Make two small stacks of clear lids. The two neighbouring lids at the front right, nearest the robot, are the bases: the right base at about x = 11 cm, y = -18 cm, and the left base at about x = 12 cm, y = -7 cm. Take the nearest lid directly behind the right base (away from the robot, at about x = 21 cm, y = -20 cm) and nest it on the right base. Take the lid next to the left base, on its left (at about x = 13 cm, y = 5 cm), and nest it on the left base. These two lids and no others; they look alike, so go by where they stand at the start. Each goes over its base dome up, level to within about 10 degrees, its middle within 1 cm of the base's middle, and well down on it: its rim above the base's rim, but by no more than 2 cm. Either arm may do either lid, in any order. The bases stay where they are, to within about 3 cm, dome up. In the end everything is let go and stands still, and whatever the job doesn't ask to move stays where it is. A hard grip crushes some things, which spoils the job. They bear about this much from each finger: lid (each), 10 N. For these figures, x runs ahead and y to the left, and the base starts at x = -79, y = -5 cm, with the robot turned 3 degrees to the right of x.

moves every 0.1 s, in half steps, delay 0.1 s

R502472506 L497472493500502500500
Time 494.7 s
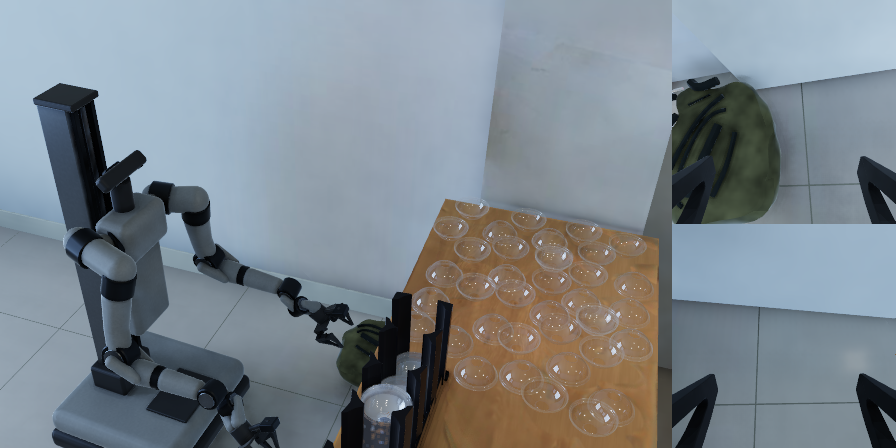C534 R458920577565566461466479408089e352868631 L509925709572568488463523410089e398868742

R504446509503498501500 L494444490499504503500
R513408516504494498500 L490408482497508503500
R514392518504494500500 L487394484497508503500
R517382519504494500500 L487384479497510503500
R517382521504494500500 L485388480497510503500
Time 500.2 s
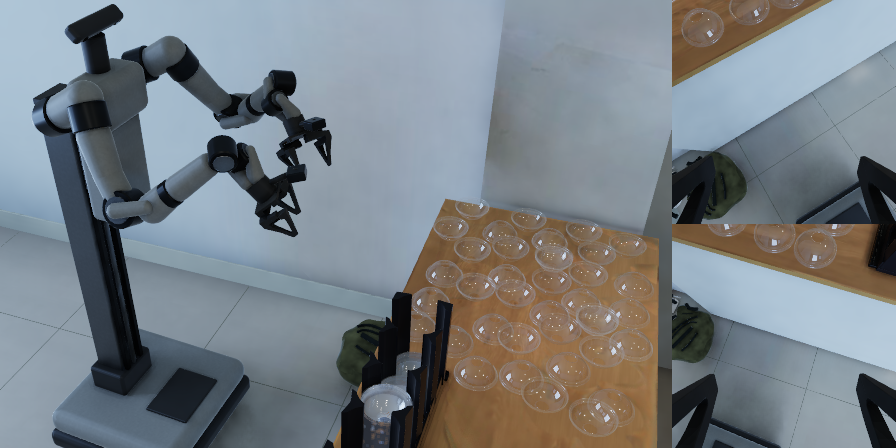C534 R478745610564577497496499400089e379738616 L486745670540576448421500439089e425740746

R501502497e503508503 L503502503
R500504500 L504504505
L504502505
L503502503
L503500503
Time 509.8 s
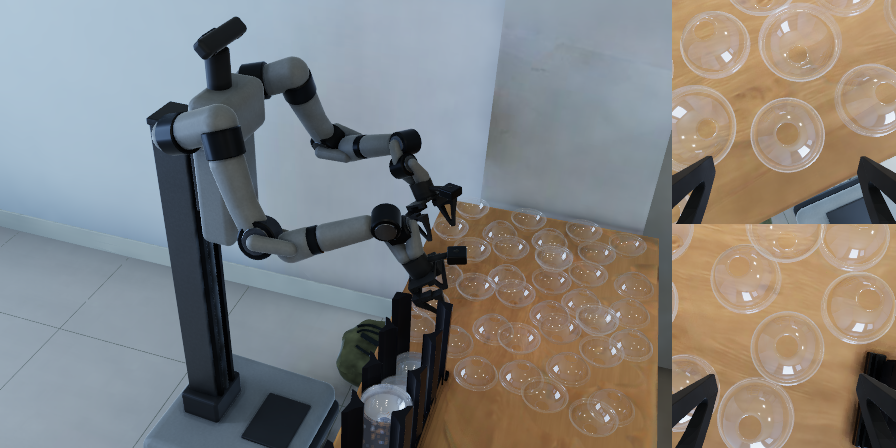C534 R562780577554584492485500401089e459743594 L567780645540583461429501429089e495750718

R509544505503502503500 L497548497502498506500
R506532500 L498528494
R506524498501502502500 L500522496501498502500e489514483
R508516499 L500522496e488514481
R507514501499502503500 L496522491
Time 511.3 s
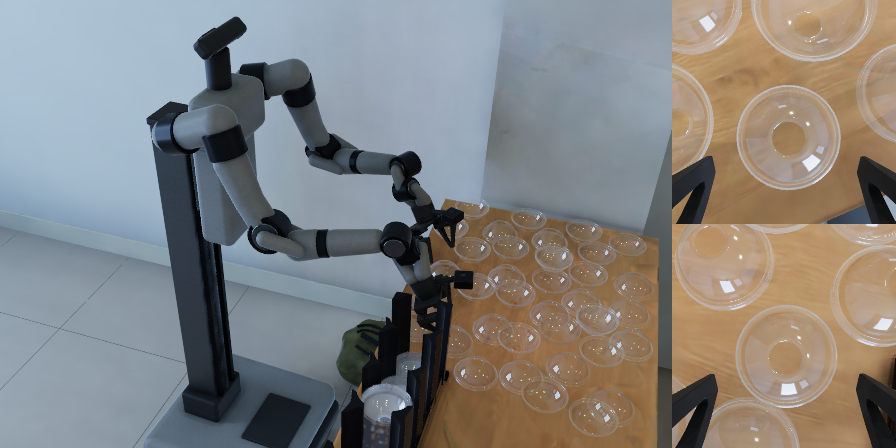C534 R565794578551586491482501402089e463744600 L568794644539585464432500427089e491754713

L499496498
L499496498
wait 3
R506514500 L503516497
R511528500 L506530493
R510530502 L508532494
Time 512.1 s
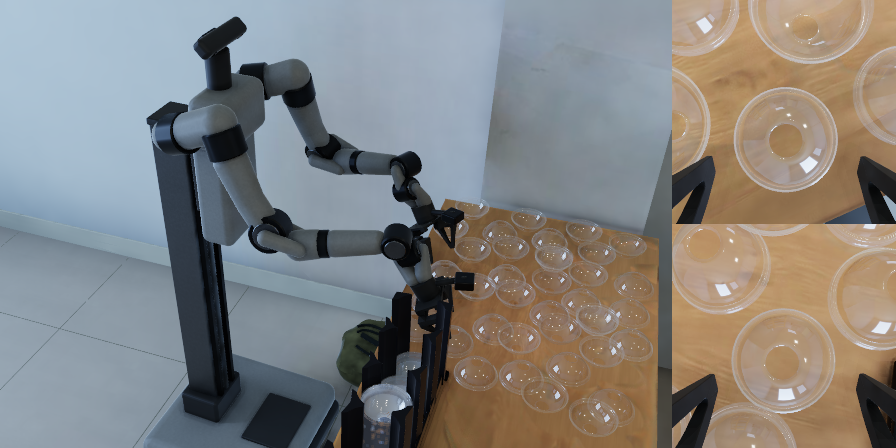C534 R566797577551585491481500402089e464743600 L569797644538585464432499427089e491754713

R508520503 L505524491
R512510502 L505518491
R509510501 L504518494
R507512501 L504514494
R504510500 L504512494
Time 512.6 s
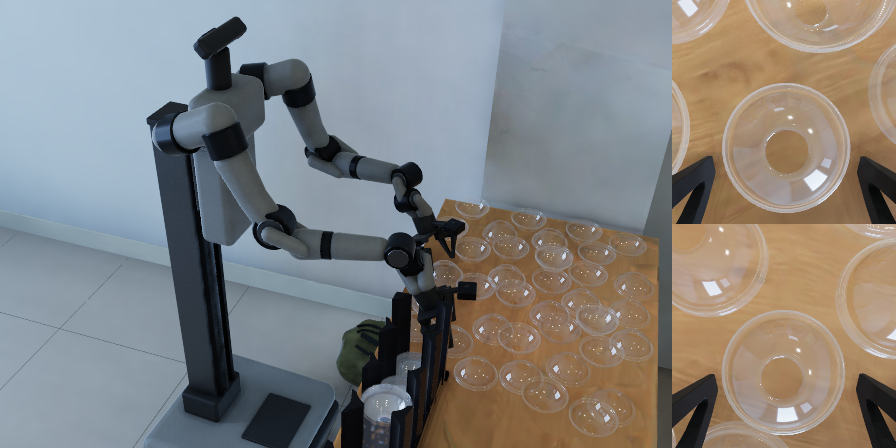C534 R567802577551586491481500402089e466741601 L569803643537586464432499427089e491755711

R505510502 L507510495
R504506500 L507506495e497502488
R505504502 L505504496e497502488
R504502500 L501504493
L503504501
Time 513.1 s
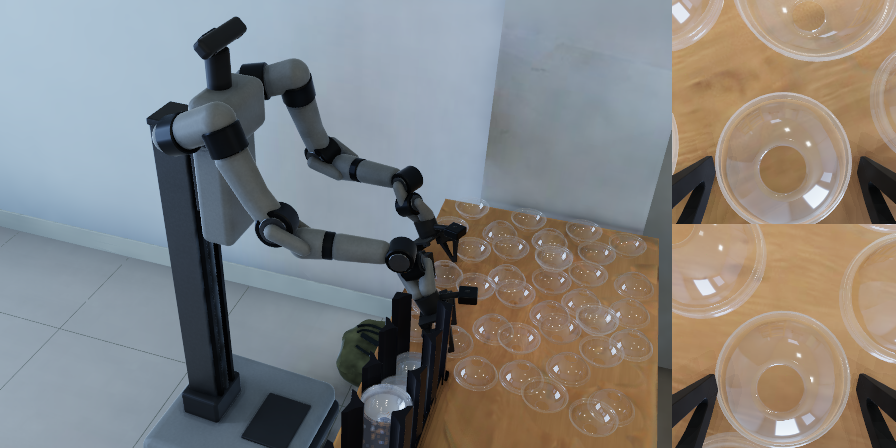C534 R568804577551586491481500402089e467740602 L570804641538585464431499427089e491755710

L502504504
hold
R501496502
R501498502502500499487 L503500501502500499487
R501498502502500499487 L503500501502500499487
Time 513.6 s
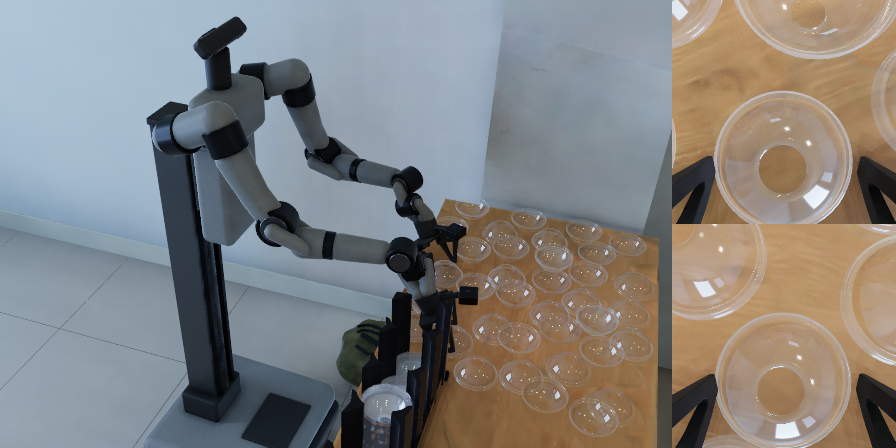C534 R568804577551586491481501402083e467740602 L570804641538585464432499427084e491755710

R499498503500500500493 L500500500502500499493
R499498503
hold
L503498501
R497480499 L501482502
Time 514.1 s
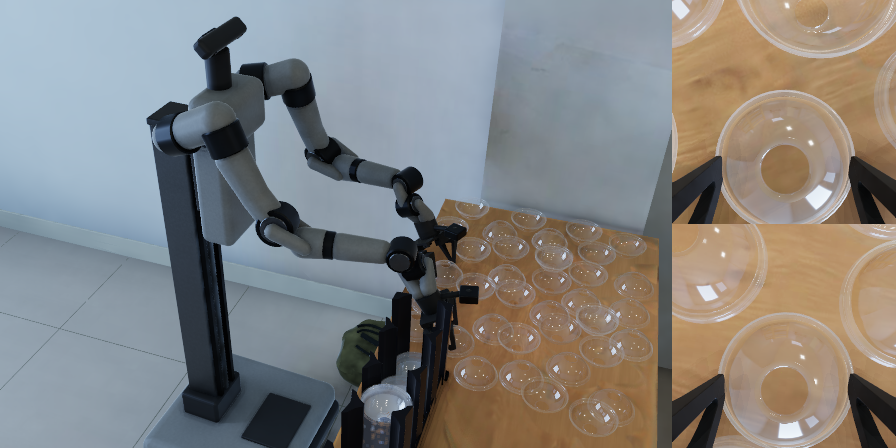C534 R568803577551585491481501402078e467740602 L570805642538585464432500427078e491755710

R497458499 L501468502
R493432503 L499446498
R486418504 L502432499
R463448520500498500500 L505436496
R442488533 L502452495
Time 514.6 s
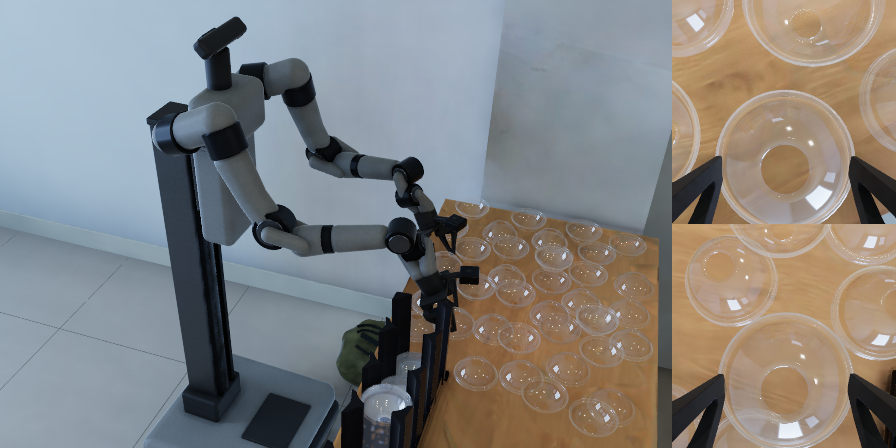C534 R567786579554584491482501402078e464743601 L570795642538586465431500427078e492754710

R443518528 L498472496
R449528523500500506500 L499484498
R459516521 L499490498
R465510525 L499490498
R467514520e475530523 L499490498
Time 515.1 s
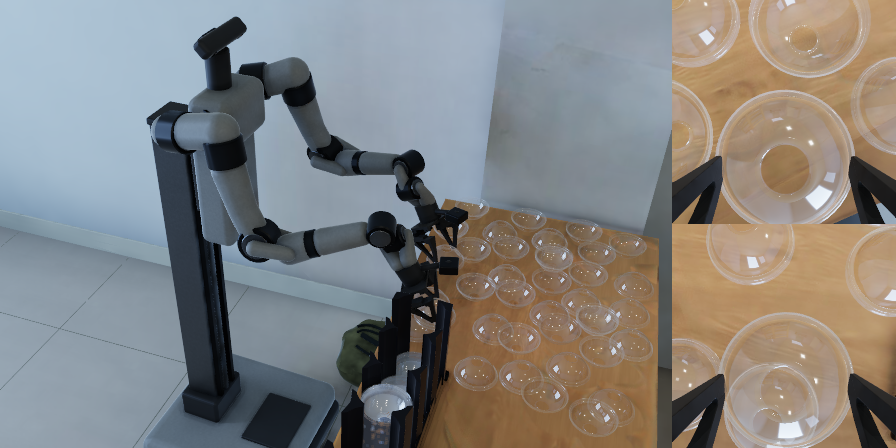C534 R555790586552585491482501402078e455753604 L569792642538586465431500427078e493754709

R473514513e481522521 L499492498
R479510513 L501492497
R486502514 L501494497
R488500512 L499496498
R485504511 L500498500
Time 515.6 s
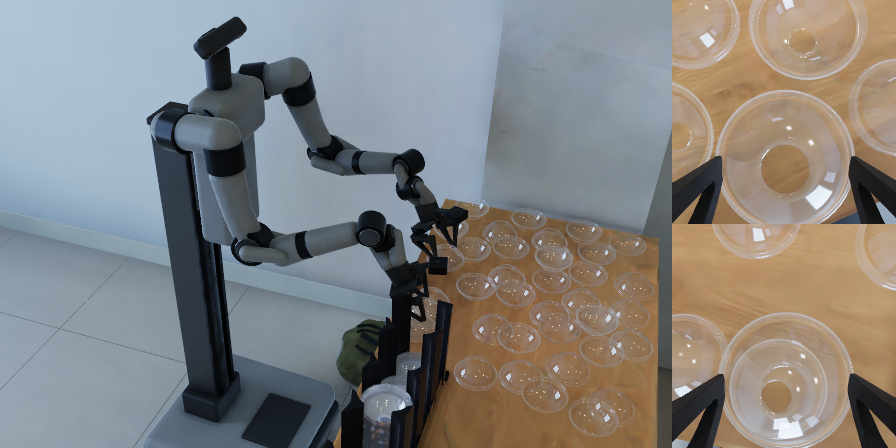C534 R551791588552585491482501402078e451757607 L569792642538586464432500427078e493753709

R483506511
R483504511
R489504509
R493504505
R496502502
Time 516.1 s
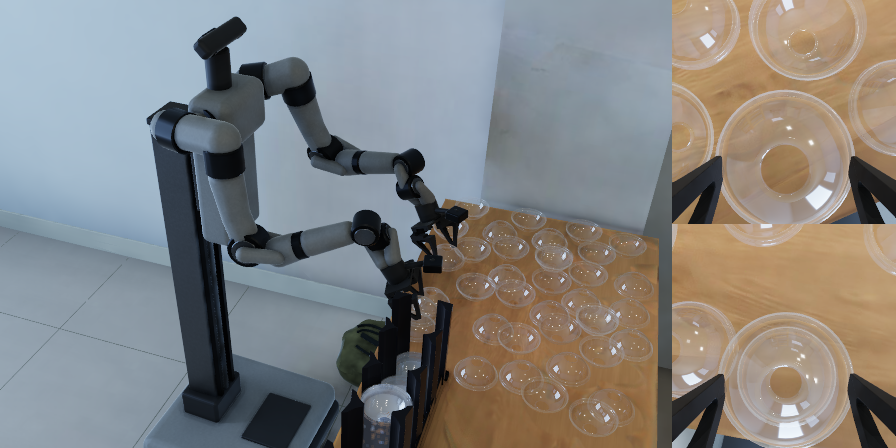C534 R549792590552585492482501402078e449759608 L569791642538585464431500427078e493753709

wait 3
R494516500
R490530498
R492538497
R495538498
R499528503
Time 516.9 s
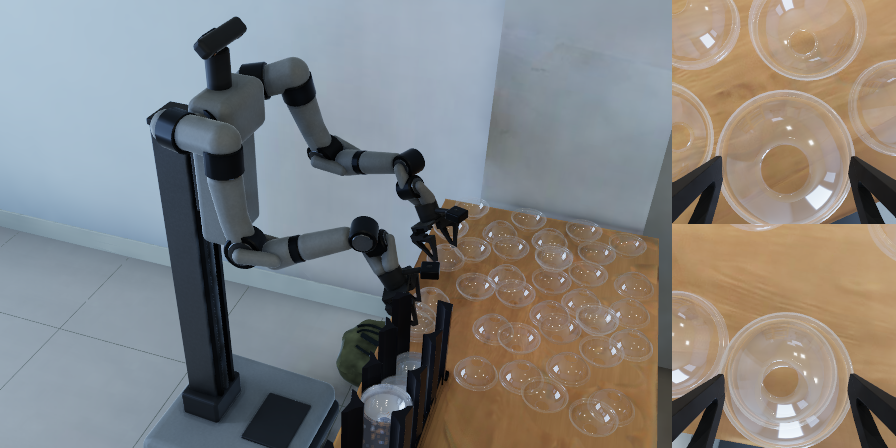C534 R548798590551585491482501402078e447760608 L569791642538585464431500427078e493753709

R501518502
R502510499
R501506497
R499504498500498500512
R499504498500498500512e499502509
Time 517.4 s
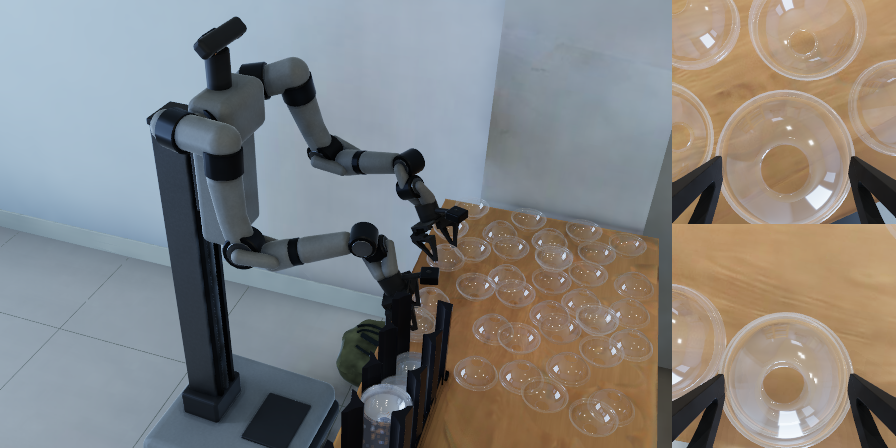C534 R548801590551586492483501401081e446761608 L569791642538585464431500427078e493753709

R501502497500498500508e500502511
hold
R504494505
R504494500
R499472498500500496500
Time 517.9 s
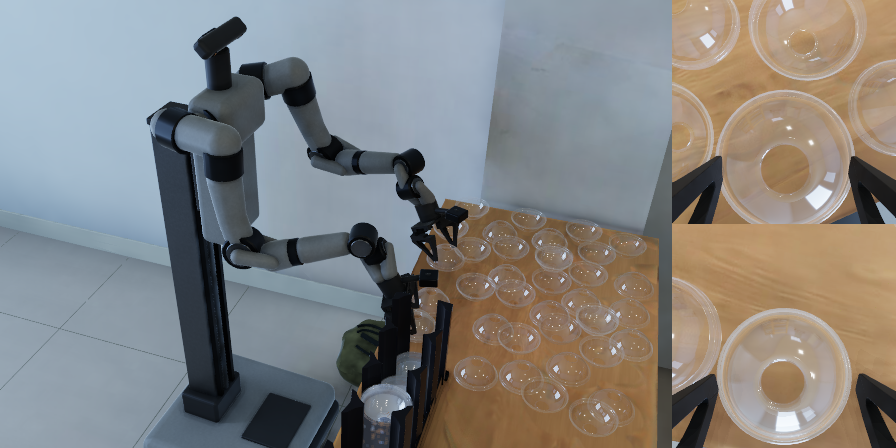C534 R547802590551586493484501401088e445761609 L569791642538585464431500427078e493753709

R497452497499500492500
R480440489497502488500 L492496482
R463444483497502488500 L485494465
R459466480498502494500 L485494463
R452480479498500494500 L477500451
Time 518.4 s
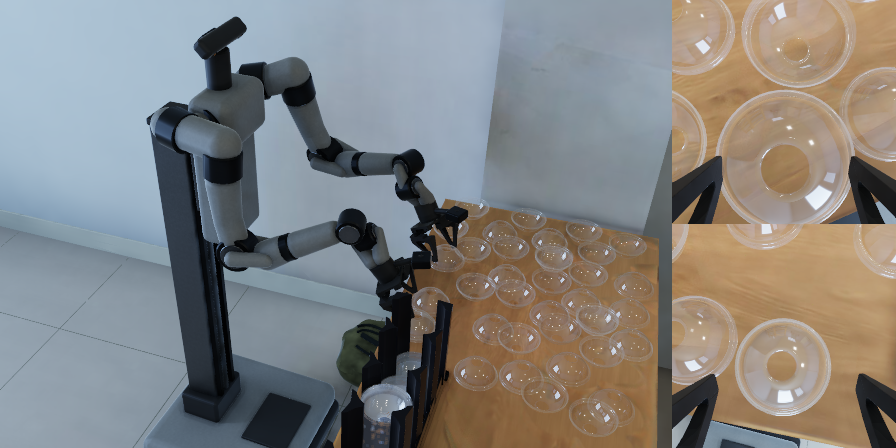C534 R543788588559580491483501401088e440763608 L568790637538585463432498427078e492754705

R445478477499500492500 L476502443
R445484477499500492500 L473500440
R457496485 L475500441
R468500492501498497500 L481508454
R477498492 L478512457e476510454
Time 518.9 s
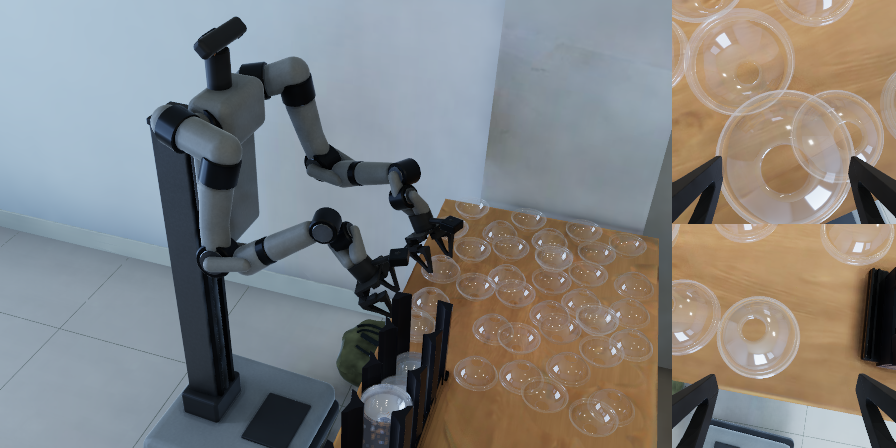C534 R533784584564576490483501401088e430766606 L563790623539585464432500427078e490755695

R479500491499500498500 L483506466e476510458
R485500495 L481504469
R492500497 L485504474
Re490494487 L489508483
Re492494486 L489510485
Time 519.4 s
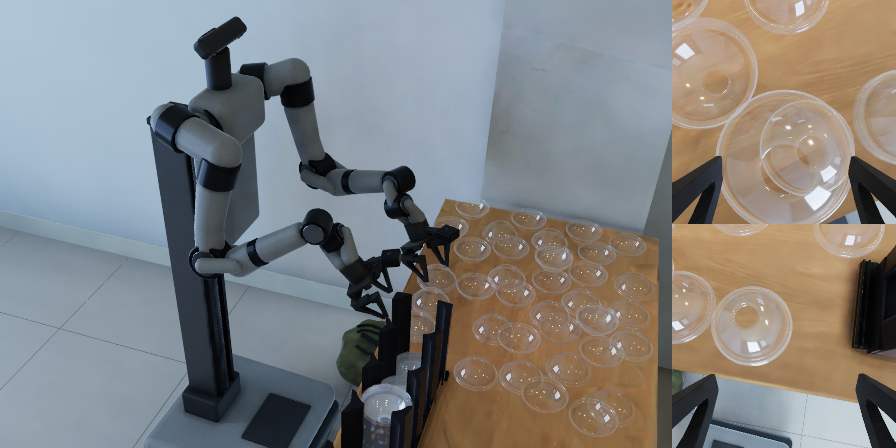C534 R530783584565576491484502401088e427766606 L560791617538585464432499427078e488756688

R498500494 L491506484
R501500491 L494504485
R501500493 L492506486e484504478
R500500496 L494506490e483504481
L490504487
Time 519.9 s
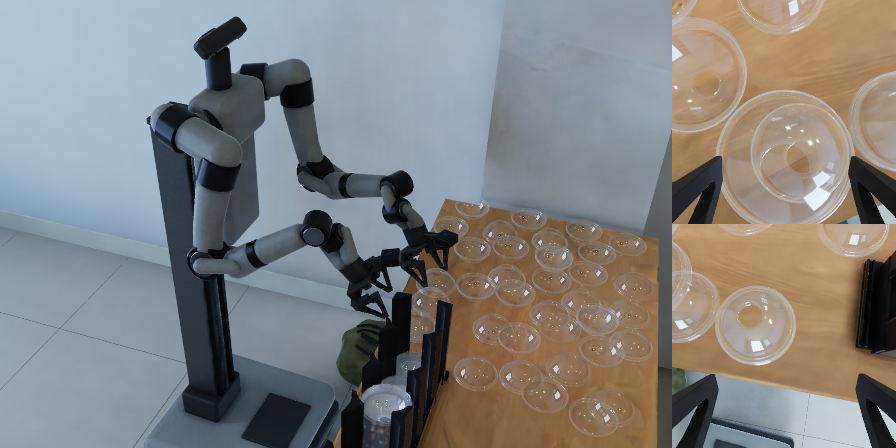C534 R530784583564576491484502401088e426766605 L560792615539585465432500426078e486756686

L492500492
L497498497
L497500497
L497500497
L497500499
hold
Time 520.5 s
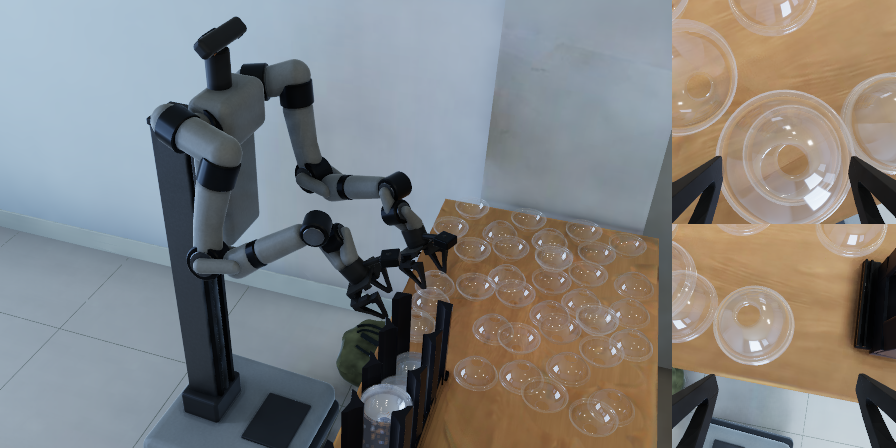C534 R530784583564576490484501401088e426766605 L559792614539585464432500427078e485757685

hold
hold
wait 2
L496514500
L491526499
L490534502
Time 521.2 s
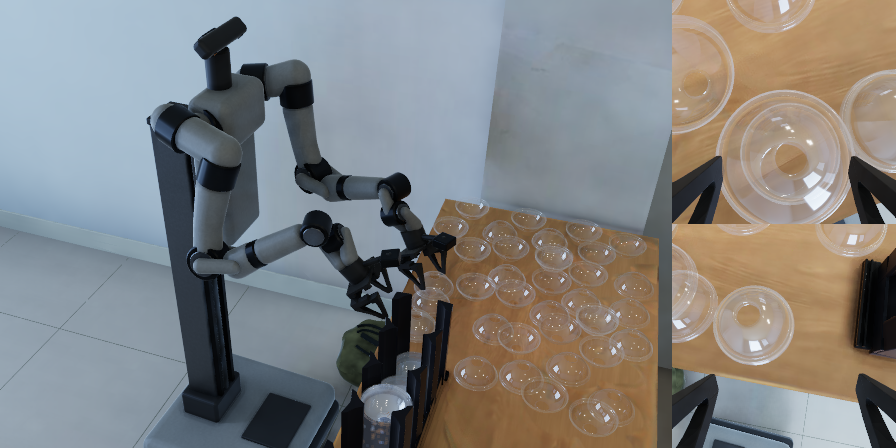C534 R530784583564576490484501401088e426766605 L558795614538585464432500427078e485757685

L497520503
L502514504
L503514503
L500518504
L500518504
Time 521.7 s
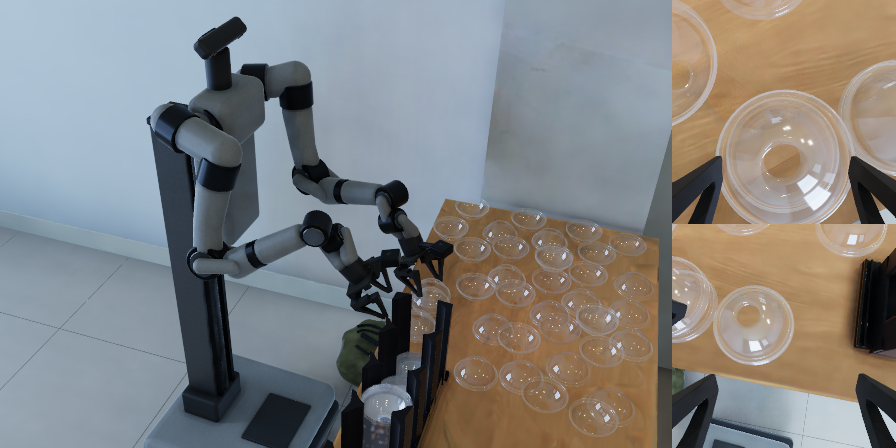C534 R530784583564576490484501401088e426766605 L557799614538585464432499427078e483759685

L502514504
L502514504e490504496
L502514504e490504496
L498510501
L503500497
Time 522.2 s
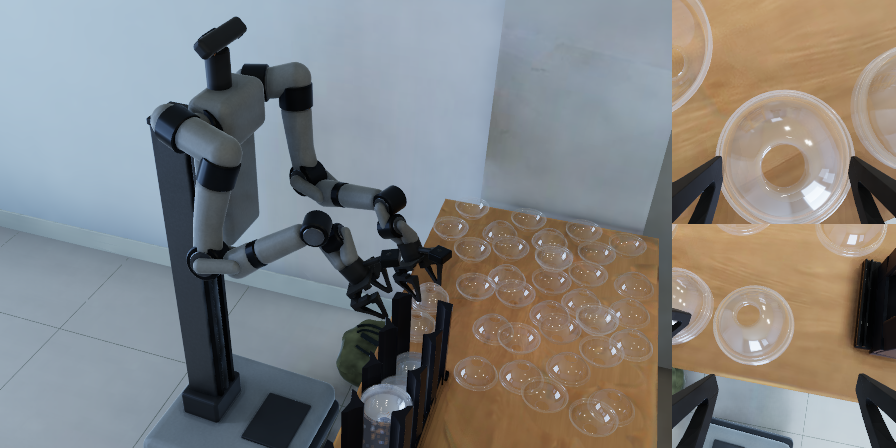C534 R530784583564576490484501401088e426766605 L557802615538586466432501427078e482759685

L503496497
L503496497
L503494497
L503494497
L501496497
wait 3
L499498498500500500512
L500498500500500500512
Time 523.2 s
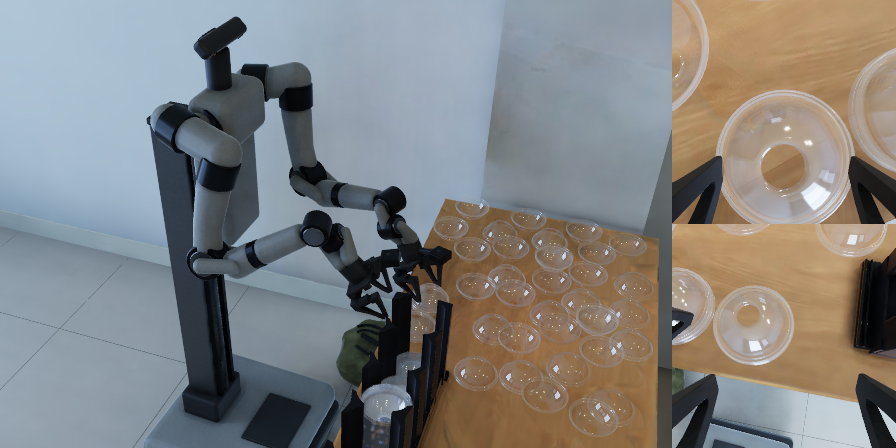C534 R530784583564576490484501401088e426766605 L557802614538585465432501427085e481759685

L500498500500500500508
hold
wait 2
L501482502497500497500
L499464503495500493500
L492442508492500490500
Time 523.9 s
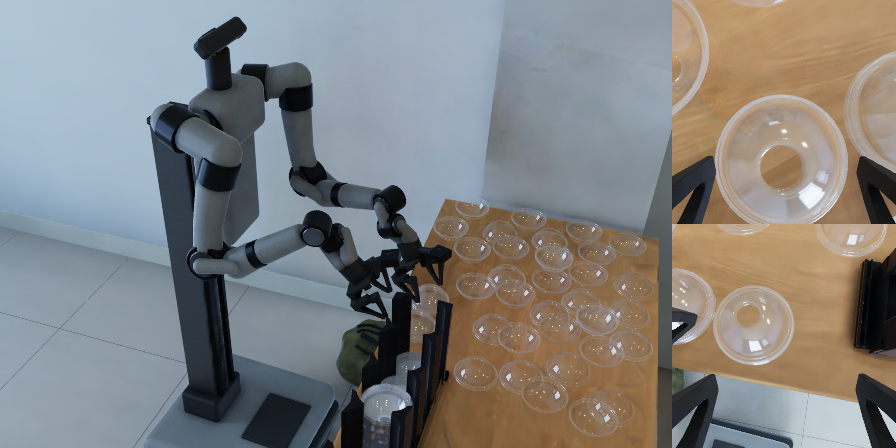C534 R530784583564576490484501401088e426766605 L558796613541582461432499427089e480761686

L481442517492500490500
L469450528492500490500
L461456536494498490500
L465480530498500494500
L478496520
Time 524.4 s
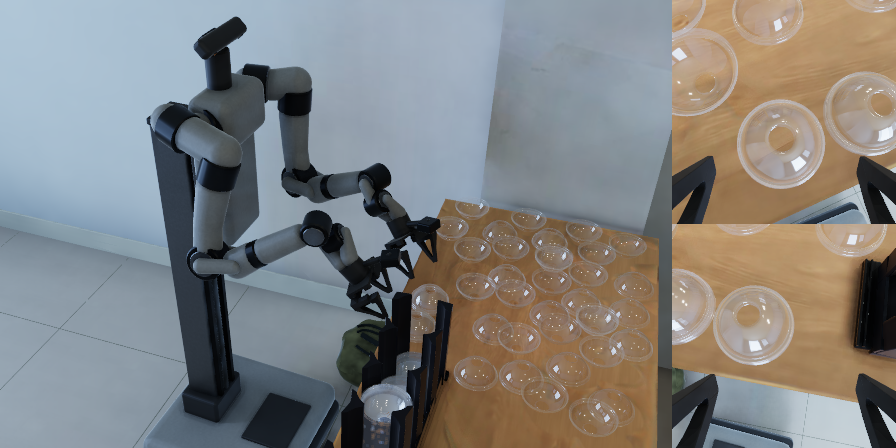C534 R530784583564576490484501401088e426766605 L551785618547576455432499427089e475764691

L485502515502500499500
L486496512498500496500
L486496512
L490500513
L495498504
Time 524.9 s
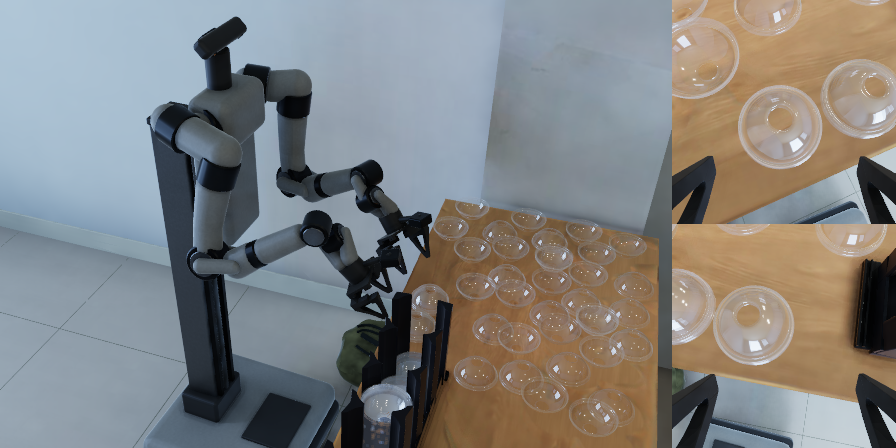C534 R530784583564576490484501401088e426766604 L549784621548575454432499427089e472766694

hold
L497502503
L497502503
L497502503
hold
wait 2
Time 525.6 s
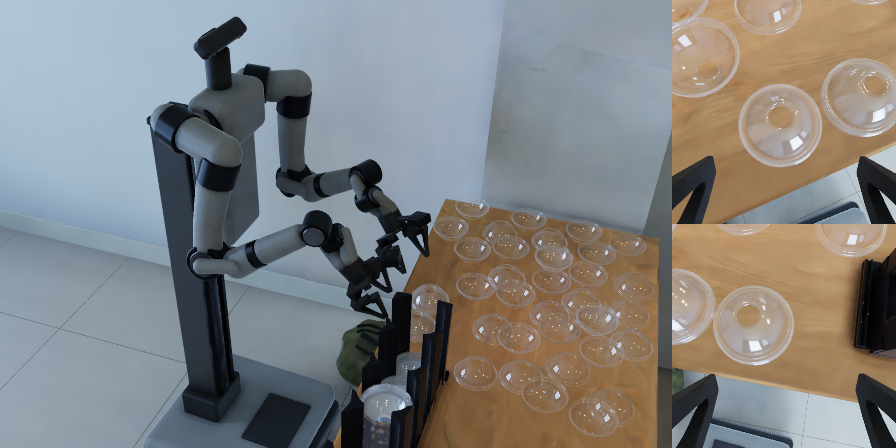C534 R530784583564576490484501401088e426766604 L549784621548575455432500427089e472766694

hold
hold
hold
hold
hold
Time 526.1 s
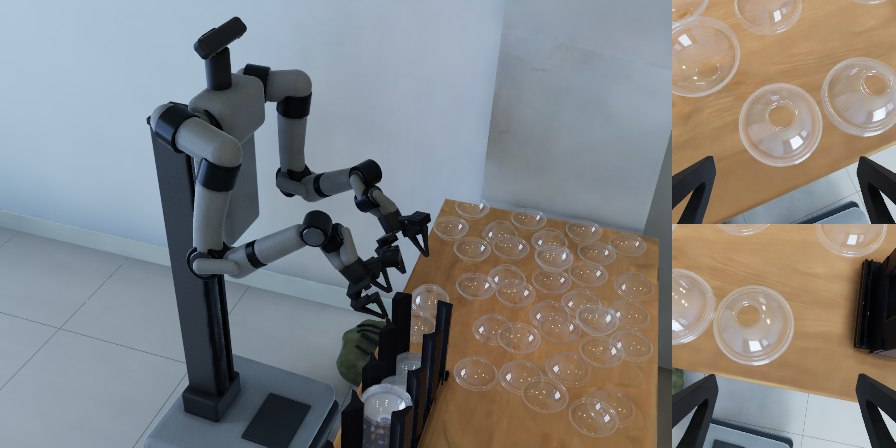C534 R530784583564576490484501401088e426766604 L548784621548575455432500427089e472766694

hold
hold
hold
hold
hold
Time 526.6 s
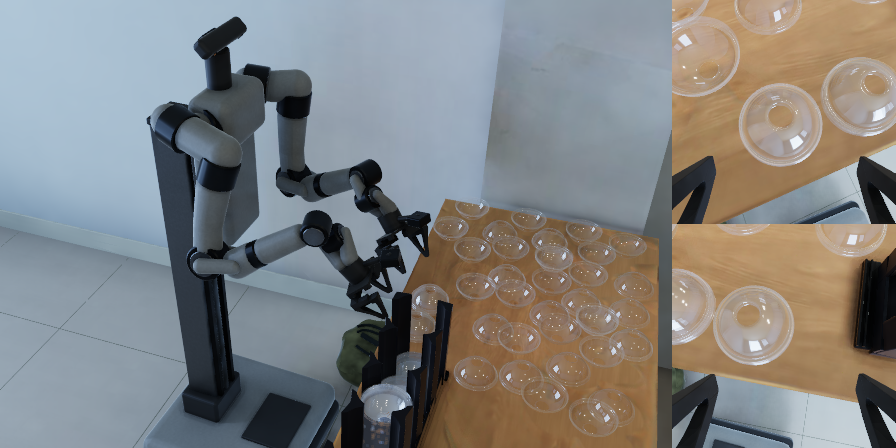C534 R530784583564576490484501401088e426766605 L548784621548575455432500427089e472766694

done
